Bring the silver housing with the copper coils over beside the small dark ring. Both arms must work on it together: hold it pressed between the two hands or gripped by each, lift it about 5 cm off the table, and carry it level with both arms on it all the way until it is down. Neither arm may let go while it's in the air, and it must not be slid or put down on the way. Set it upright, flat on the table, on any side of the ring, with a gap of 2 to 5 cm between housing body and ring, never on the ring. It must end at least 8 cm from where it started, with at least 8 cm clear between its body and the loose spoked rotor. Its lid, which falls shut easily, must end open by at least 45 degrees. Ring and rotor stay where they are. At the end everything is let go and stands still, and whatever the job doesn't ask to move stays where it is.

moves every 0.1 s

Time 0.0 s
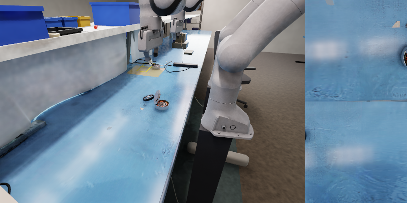C530 R541545552499600500537500593078e650460510 L500548432503600498536501593079e606459393

R497504498498497501460 L500503501502498498460
R494507496497495502460 L499507503503496496460
R487517491493489504460 L498516507507492492460
R481526486489484505461 L497524509509488488461
R478539480486479507482 L494535513511484484482
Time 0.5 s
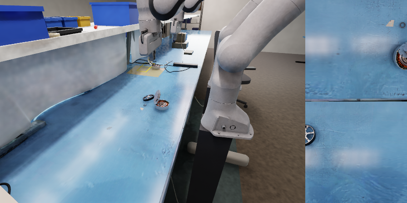C530 R538547550495600495526507596000e648459514 L501551434510599505529492595000e602458394

R477547477485476508500 L491542516511482482500
R478554474485475509500 L488548519510481480500
R481557473486474510500 L487552521509480479500
R484560471487474511500 L485556522508480479500
R487562471488474512500 L484559523506480479500
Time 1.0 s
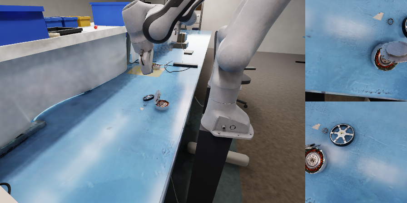C530 R531565539486595473492526596000e635455525 L500567439528593525502473596000e582454400

R490565470490474513500 L484562523504481479500
R493567470493474513500 L484564524503482479500
R495569470495474514500 L485566524502483479500
R497571470497474514500 L485568524501483479500
R498575469499474516500e398513466 L486573525500483479500
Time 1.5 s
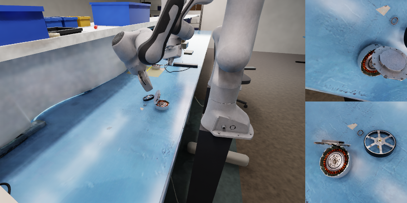C530 R530586526480587455458534584000e612454529 L497587447543582539472471592000e554457412

R497580467501474519500e391523455 L488577526499483478500
R497587463503475521500e387534447 L492580529497482478500
R498593456504475523500e386546443 L496582532496482477500
R499594454506476523500e393553443 L500577533494483478500
R500593454508477523500e402559444 L503571532493483480500
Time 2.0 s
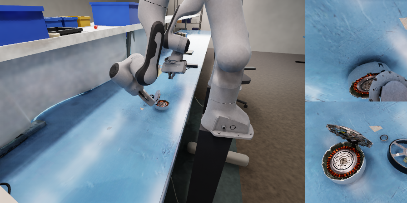C530 R531607513471581449432520571000e586461517 L496613457552571547446485583000e528472424

R500582462509479519500e419557450 L504557527493486483500
R500569470509482515500e437552458 L505546523493488487500
R498550481508486510500 L503533517494491491500
R496533488506490507500 L502523513495493493500
R496519494503494505500 L500515509496495496500
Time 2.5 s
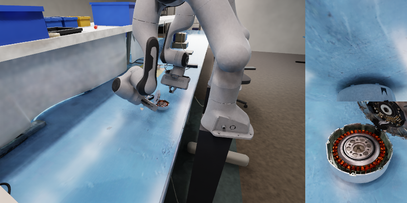C530 R532626503468580450418503557000e567474505 L499626463556567549435498576000e518483430

R497511497502497503500 L500510506497497498500
R498507498 L500507505498498499500
R499506498 L500506504
R500506498 L500506504
R500506498 L500506504
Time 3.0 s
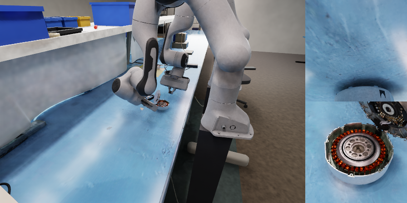C530 R531627503467580450417501555000e566475504 L498627463556567550435498576000e518484430

R500506498 L500506504
R501506498 L501506504
R501506498 L501505503
R501505498 L501504501
R500505498 L500502500
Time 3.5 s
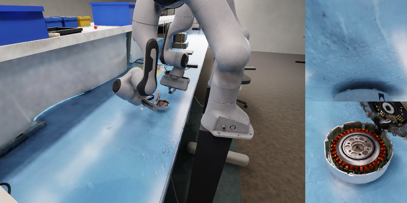C530 R531627503467580450417500555000e566475504 L499628464556567549434500575000e518485431

R500505498
R500505498
R501505498
R501505498
R501505498
R500504498
R500503498
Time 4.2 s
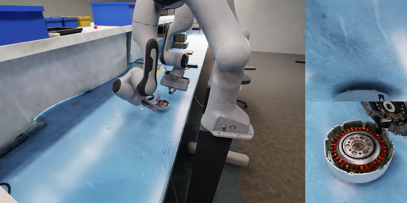C530 R531628503467580450417500555000e566476503 L499628464556567549434500575000e517485431

R500503498
R500503498
R500503498
R500503498
R500503498
R501503499
R501502499
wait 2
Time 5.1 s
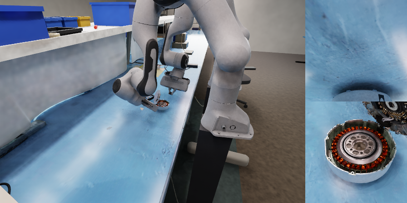C530 R532629502467580450417500555000e565477503 L499628464556567549434500575000e517485432

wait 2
R498504498 L503505503
R497509496 L506509506
R493518492 L512519512
R491527488 L517526518
R488532485 L519530521
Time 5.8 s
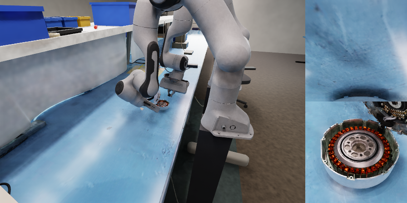C530 R530632500466580450417500556000e562480501 L502633467555567550432502574000e516488433

R486534484 L520532522
R487528487 L516525518
R488520490 L511518514
R490512493 L507510509502502502500
R491505495 L504504507502502502500
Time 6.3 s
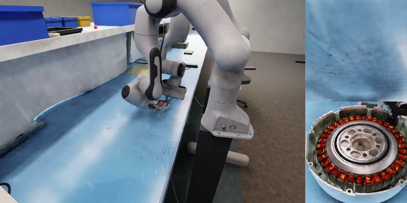C530 R526641495467580450416500555000e557488496 L507641473556567549433503574000e514494438

R490501494 L506501508502502502500
R489498492 L508499510502502502500
R488497489 L511499513502502502500
R485496485 L515498516502502501500
R484490484 L518493517502502501500
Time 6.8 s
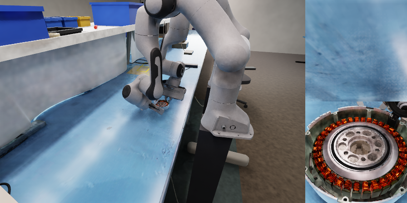C530 R525641494467580450416499554000e557488495 L507641474554568549431502573000e514494438

R484485482 L520487517503503500500
R486475483 L521478516503503500500
R488466484 L522468515503504500500
R488457484497501501500 L521460514503504499500
R488450483496501502500 L521453513503504499500
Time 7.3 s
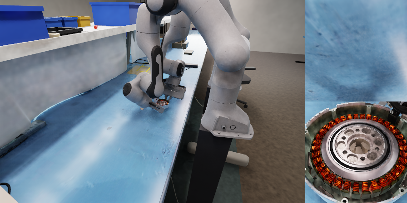C530 R525639494468582453417499555000e559487495 L507639475553569549431501573000e515492438

R488448483496500502500 L522452512503503498500
R489448483496499502500 L523452511502503497500
R490454484495499501500 L524458511502504496500
R490459484495499501500 L524464511502504496500
R490467484496498501500 L524471512502505496500
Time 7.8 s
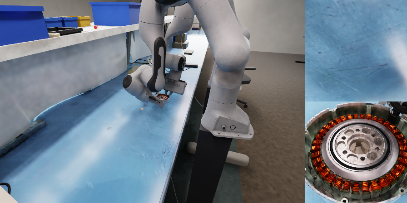C530 R525630494467582453418499557000e565478498 L506629475551570550431499572000e521483435

R490473485496498501500 L524477512503505495500
R490477485496498501500 L524481512503505495500
R489479485496499501500 L524483512502504495500
R489479485496499501500 L523484512502504495500
R488479485496499501500 L523484512502504495500
R488479485496499502500 L523484512502504495500
R488479485496499502500 L523484512502504495500
R482482483496499502500 L517486511503504495500
R475484481496499502500 L511488510503504495500
R466486476496499502500 L503491506503505495500
R457488471496498501500 L495493502503504495500
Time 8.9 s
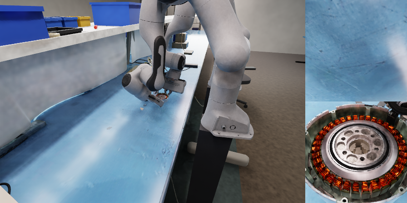C530 R524628494467582453418499557000e566477499 L505627474551571549431499572000e522482434

R448489466497498501500 L487493497503504495500
R443489463497498501500 L482494494503504494500
R451490467 L490494498503504493500
R450490467 L488494498503504493500
R447490467 L486494499503504493500
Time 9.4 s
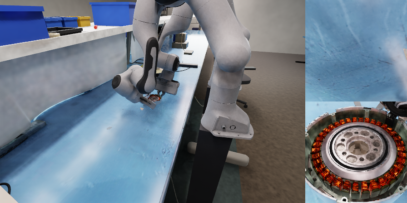C530 R512627487467581451417499556000e564480497 L494627467550571549431498572000e518484431

R453490470 L491494502503504493500
R449490468 L486493500503504493500
R446490466 L483494499503504493500
R452490470 L489493502503504493500
R450491469 L488495502503504494500
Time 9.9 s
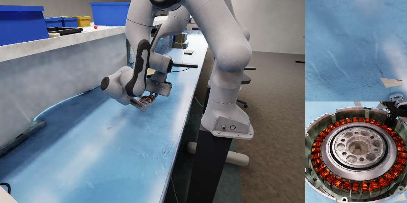C530 R499627480467581451417500556000e561484494 L481627461550571549431499572000e514487429

R452492470 L490496502503504494500
R457492473 L494496505503504493500
R462498475 L500502507504504493500
R467502478 L505506510504504493500
R471504479 L509508511503504493500
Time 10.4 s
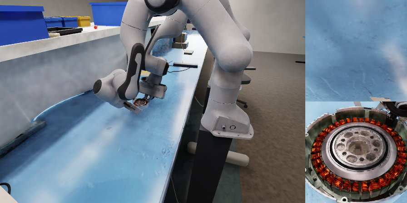C530 R491630477467581451417500556000e558489492 L473630457549572549430499572000e511492427

R474500481 L512505513503505493500
R476498482 L514503515504505493500
R477496483 L515501516504505494500
R478495484 L516500516504505494500
R479494484 L516500516504504494500
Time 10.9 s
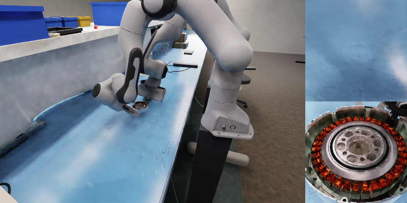C530 R490635476468581451417501555000e556493491 L472635457550571549431500572000e508496428

R479493484 L517498516504504494500
R479492484 L517498516505504494500
R479492484498500502500 L516498517505504495500
R479490484498500502500 L516496517505504495500
R479488484498501502500 L516495517505504495500
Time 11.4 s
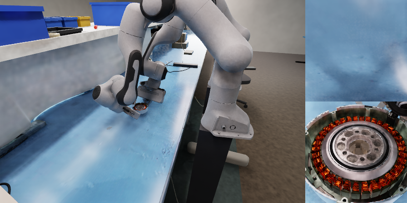C530 R490637476469582452416501555000e555495490 L472637456551571548431501572000e507498428

R479487484498501503500 L516493517505504495500
R479486484497501503500 L516492517505504495500
R479485484497501503500 L516491517505504495500
R479485484497501503500 L516491517505504495500
R479485484497501503500 L516491517505504495500
R479485484497501503500 L516491517505504495500
R479488484497501503500 L517495517505504495500
R480492485497501503500 L518498517505504495500
R479494485497501503500 L518500517505504495500
R478495486497501503500 L517501516505504495500
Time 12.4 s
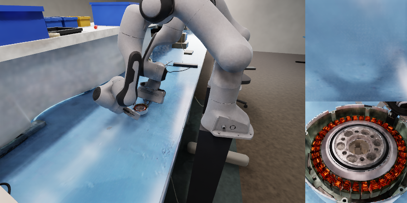C530 R490638476469582452417501555000e555496490 L472638456551571548431501572000e507499428

R477494487497500503500 L516500516505504496500
R476494487497500503500 L516500516505504496500
R476494487497501504500 L515500516505504496500
R476495487497501504500 L515502516506504496500
R476493487497501504500 L515500516506504497500
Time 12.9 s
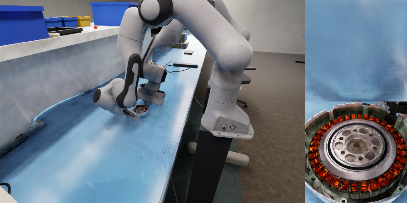C530 R490641476470582452417501555000e554498490 L473641456552571548431502572000e506501429

R476491487497500504500 L516498516506504497500
R477491487497500504500 L516498516505504497500
R477491487497500504500 L516498516505504496500
R477491487497500504500 L516498516505504496500
R477491487497500504500 L516498516505504496500
R477491487497500504500 L516498516505504496500
R477491487497500504500 L516498516505504496500
R477491487497500504500 L516498516505504496500
R483493491497500504500 L512499512505504496500
R489496494497500504500 L508499507505504496500
R496498499497500504500 L503499502505504496500
R502500503497500503500 L499500497505504497500
R505494507497500502500 L496495493504504497500
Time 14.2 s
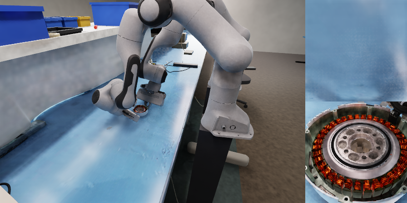C530 R491642476468581451417501555000e554498490 L472641456553569549431502573000e505502428

R506487512 L492490488504504498500
R508474519 L487479482503503498500
R510461523 L484470477503503499500
R512448525499500502540 L483460475502503499540
R514441525499500502540 L485451476502503499540
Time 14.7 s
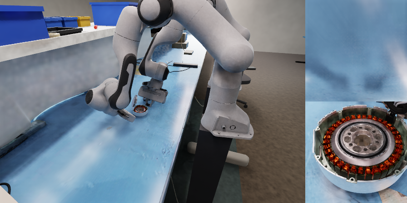C530 R494637479467581451417500556020e556494491 L466636451554568550432500573021e505501425

R514444522499499501540 L489452481501502498540
R514449520499499500540 L494457485501502498540
R511463516499499500532 L500469489500502498532
R509475513500499499517 L505480492500502498517
R507483510 L508487494500502498500
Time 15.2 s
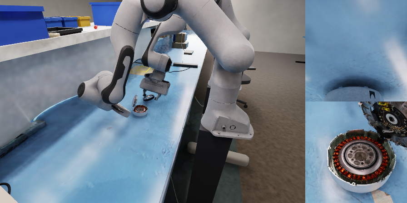C530 R496626483466580450417499556078e561484496 L462627448553568550432499574077e507496422

R505488509 L509489494500502497500
R503489509 L509489494500502497500
R502489509 L508489494500502498500
R502489509 L507489494
R502489509 L507489494
R502489509 L507489494
R502489508 L507489494
R501489508 L507489494
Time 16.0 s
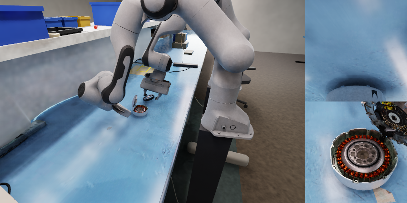C530 R497625483467580450416500555078e562483496 L462626448554568550433499574077e507495422

R501489508 L506490494
R501490508 L504491495
R501491507 L503494497
R501492507 L502497499
R501492507 L502499499
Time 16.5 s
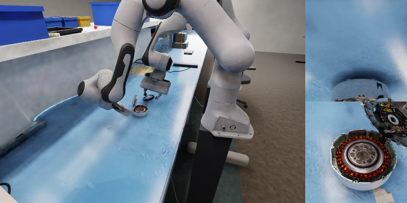C530 R497625483467580450416499555078e562482496 L463624446555567549433500575077e508494421

R501492507
R500492507
R500493506
R500494504
R501497503
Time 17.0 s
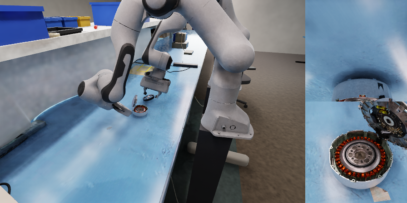C530 R497623485467580450416500555078e562481497 L464624446555567549434500575077e508494421

R501498502
R501499502
R500498502
R500498501
R500498501
R500498501
R500498501
R500499501
R500499502
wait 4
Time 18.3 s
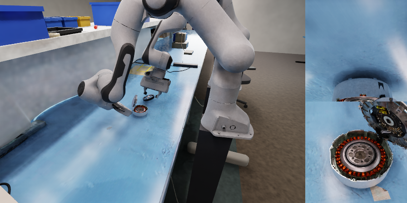C530 R497623485467580450416500555078e563481497 L464624446555567549434500575077e508494421

hold
hold
hold
hold
hold
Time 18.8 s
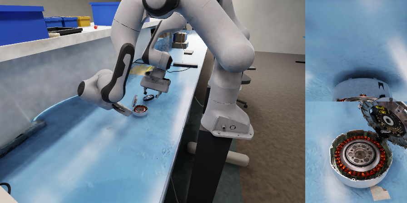C530 R497623485467580450416500555078e563481497 L464624446555567549434500575077e508494421

done
